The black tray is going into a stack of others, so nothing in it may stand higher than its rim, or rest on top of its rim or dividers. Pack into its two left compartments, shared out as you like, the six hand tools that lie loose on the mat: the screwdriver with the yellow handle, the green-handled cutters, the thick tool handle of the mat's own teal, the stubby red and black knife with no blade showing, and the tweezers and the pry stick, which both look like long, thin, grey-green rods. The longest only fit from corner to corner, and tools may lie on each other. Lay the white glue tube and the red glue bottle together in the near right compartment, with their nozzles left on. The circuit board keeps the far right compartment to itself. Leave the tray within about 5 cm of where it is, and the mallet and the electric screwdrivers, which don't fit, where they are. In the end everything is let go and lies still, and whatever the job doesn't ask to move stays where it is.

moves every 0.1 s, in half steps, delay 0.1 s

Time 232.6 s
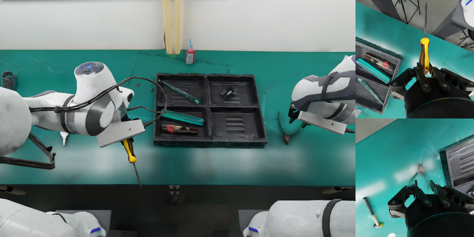C562 R619692346500600500408500540044e588548265 L457684328510599488411504455030e420547251

L582524683490434503490
L586536687488434503490
L585542693488434503490
L583540693490434503490
L579538693492434503490
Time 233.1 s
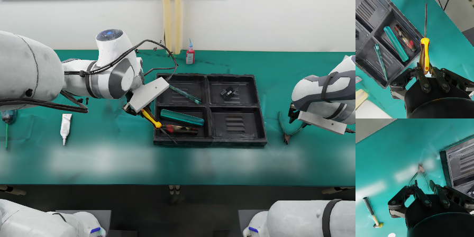C562 R619692346500600500408500540044e588548265 L473683357516598492436504423030e426551272

L577542691492434505490
L577550691492434505490
L561558665491448507490
L547564640493462509490
L520578598495478510490
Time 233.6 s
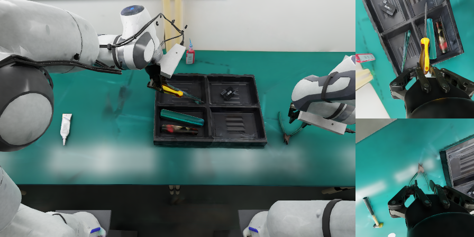C562 R619692346500600500408500540044e588548265 L488685385520598496466503406030e433562292

L503586564495486510490
L489590539495492510490
L482590531497492510490
L482590529499494510490
L484592529501494508490
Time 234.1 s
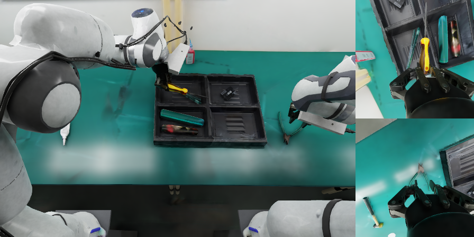C562 R619692346500600500408500540044e588548265 L490694389520598494469501405030e436569300

L486590529501494508490
L486588527501494508490
L482578521499496508490
L479570514499496508490
L479556514499496508490
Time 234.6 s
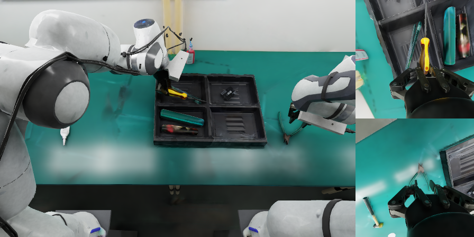C562 R619692346500600500408500540044e588548265 L490703389519598494470500405030e437572303

L481546517502496506490
L480542519502496506490
L481540517502496506490
L481540515500496506490
L481540515500496506490
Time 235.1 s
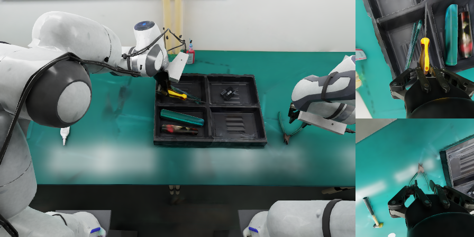C562 R619692346500600500408500540044e588548265 L490704390519598495471501404030e438574304

L483538515500498506490
L489528513
L497516512
L501504508
L504496504
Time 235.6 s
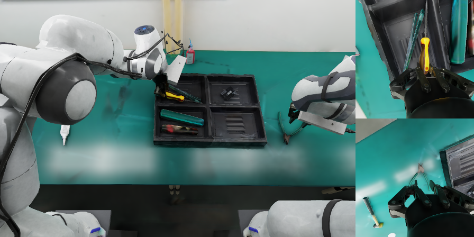C562 R619692346500600500408500540044e588548265 L487709391517598495471500404030e438576306

L504492500
L502492496
L500494494
L499494492
L499494492
L500494494
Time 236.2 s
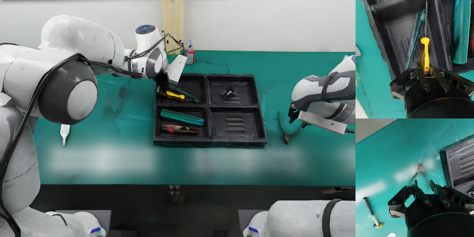C562 R619692346500600500408500540044e588548265 L488709392517598495471500404030e438577307

L500494496
L500494496
L500494498
L498496498
hold
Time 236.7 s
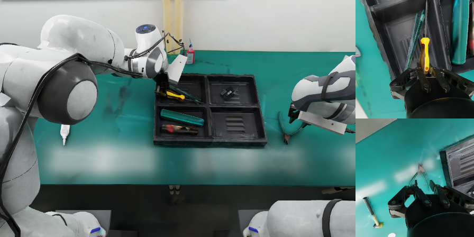C562 R619692346500600500408500540044e588548265 L488709392517598495471500404030e438577307

hold
L498502496
L498502496
L490500499
L484500503
L486500501
L490500499
L492500499
L494500498
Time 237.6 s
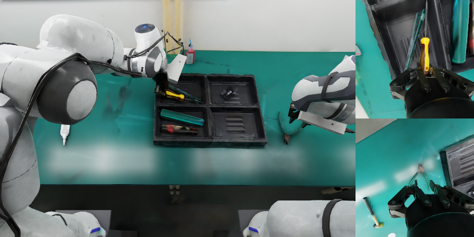C562 R619692346500600500408500540044e588548265 L487709392516599495472499404030e438576307

L494500498
L494500498
L494500498
L494498500
L494498500
L496498500
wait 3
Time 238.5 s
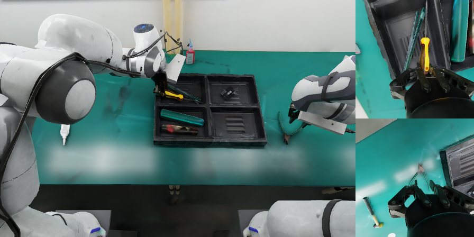C562 R619692346500600500408500540044e588548265 L486708392516599495472499404030e438576307

hold
hold
hold
hold
hold
hold
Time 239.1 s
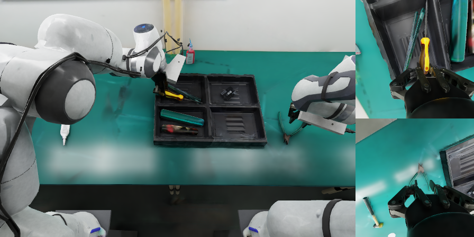C562 R619692346500600500408500540044e588548265 L486708392516598495471499404030e438576306

hold
hold
L502500502500498500514
L502500502500498500509
L502500502500498500509
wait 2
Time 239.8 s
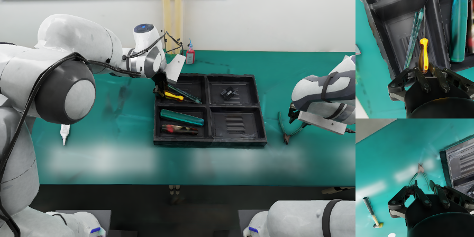C562 R619692346500600500408500540044e588548265 L486708392516598495471500404039e438576306

hold
hold
hold
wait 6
L502480502
L500460502
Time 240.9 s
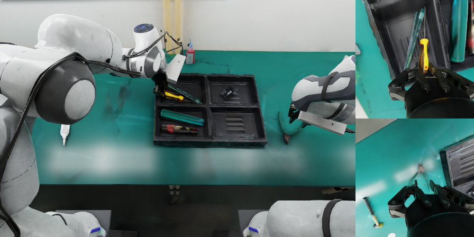C562 R619692346500600500408500540044e588548265 L486708392517598495472499404039e438575306

R495506488 L492408495502506500513
R490512477500504500500 L483366489500512502513
R485522463 L429380462502528504512
R478532450 L373412438504544506500
R478540450 L322462416505554508500
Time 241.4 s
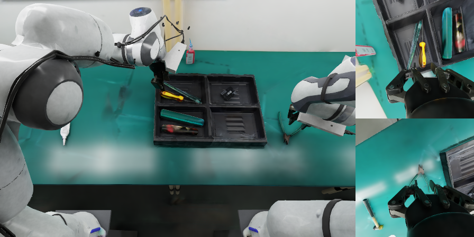C562 R618694343499600498409500541044e588548266 L483689392517598496464502407052e433567299

R479544456 L295498400505558510500
R486558471 L292512395505560512500
R491570483 L301512398509562511500
R494570494 L309506399509562511500
R494566498 L313502401511562511500
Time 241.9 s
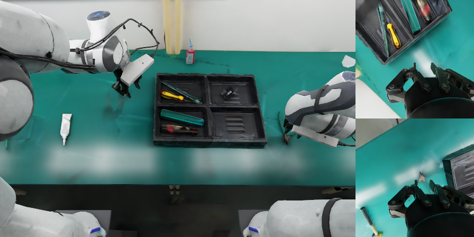C562 R617703338500600499409501542044e589549269 L447690377512599493435503424052e423557286

R494552498 L313500401511562511500
R496540502 L315498403511562509500
R498526504 L315498403509562509500
R500518506 L317498405509562509500
R502512506 L319500405509562509500
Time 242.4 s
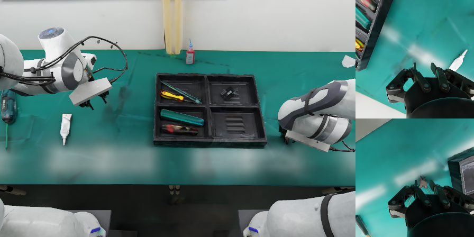C562 R616710337500600498410501543044e590552277 L416691363506600496415503448052e416551276

R502510504 L323504408509562509500
R502510504 L346526418509558509500
R502508504 L369548429507554509500
R502508504 L412552449505540508500
R502508504 L445550466502526506500
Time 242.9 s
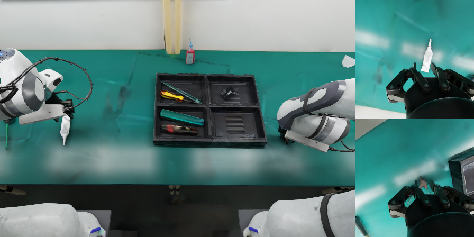C562 R616710337500600498409501543044e590552278 L383696348502600500402502479052e410550269

R502506504 L471538484500518504500
R502506502 L484526495498514504500
R500504500 L490516499500512504500
L490510501500510504500
L490506501500510502500
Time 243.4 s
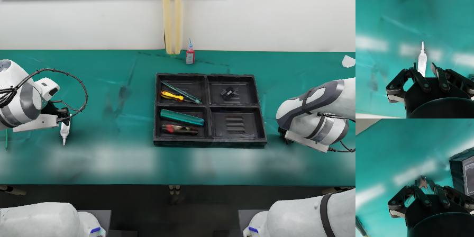C562 R616711338500600500409500542044e590553279 L381699346501600500402501482052e409550271

L490508499500510502500
L490508499500508502500
L492506499
L492504499
L494502500
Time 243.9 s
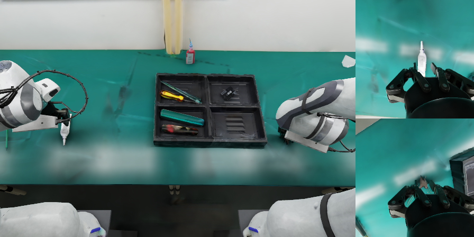C562 R616712338500600500409500542044e590553280 L380700346500600500401500486052e408550272

hold
hold
hold
hold
hold
R500498500500500500460
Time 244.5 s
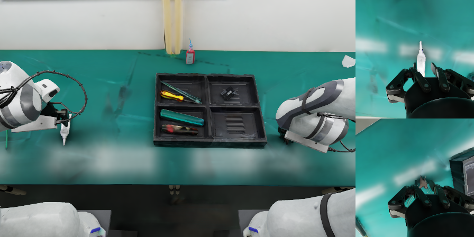C562 R616712338500600500409500542044e590553280 L379701346500600500401500487052e408551272

R500498500500500500460
R500498500500500500460
R500498500500500500471
R500478500500500500471
R500460500500500500471
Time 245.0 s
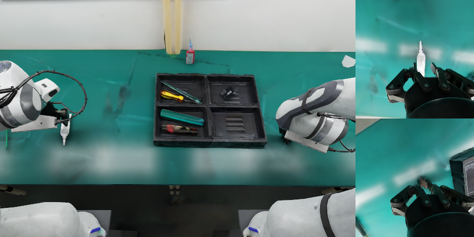C562 R616712338500600500409500542029e590552277 L379700346500600501401500487052e408551272

R500408500500504500490
R500362498500508500490
R467348515500524498490
R429352531502536498490
R386398549502544498490
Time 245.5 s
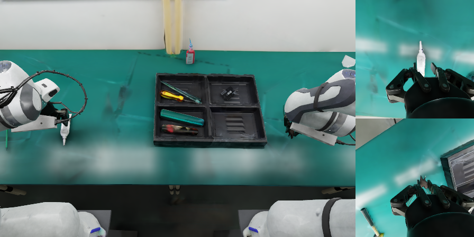C562 R615697340499600499412500547029e588549267 L379700346500600501401500487052e408551272

R356444565500546498490
R346482576498548496490
R343500584496550498490
R344508590494552500490
R348512596494552502490
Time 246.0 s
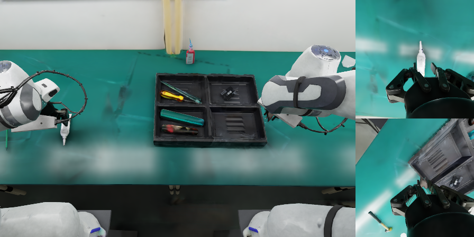C562 R585685354501600503430498572029e581547260 L379700346500600501401500487052e408551272

R348516600494552502490
R345518602494554502490
R343518602492554501490
R345518602492552499490
R347516604494552498490
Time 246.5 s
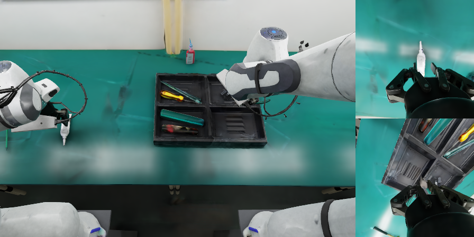C562 R555685370498600502457497590029e576551275 L379700346500600500401500487052e408551272

R349518606494552496490
R351518607494552496490
R351518607494552494490
R351520609496550494490
R351520611497550492490
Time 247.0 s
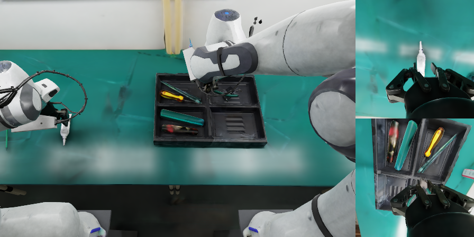C562 R525685386496600501487499599029e568560291 L379700346500600500401500487052e408551272

R353526611497552492490
R355532613497552490490
R380534603499542490490
R405536589499530488490
R447550564501518488490
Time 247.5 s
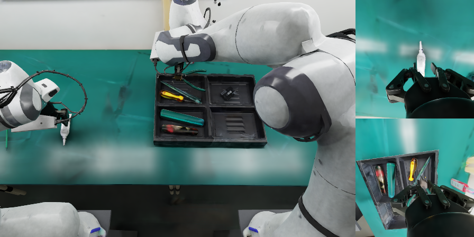C562 R497686401495600499514502599029e556573304 L379700346500600500401500487052e408551272

R480558545501512488490
R502566530503508490490
R510568521503506490490
R509568517503506490490
R507568515503504490490
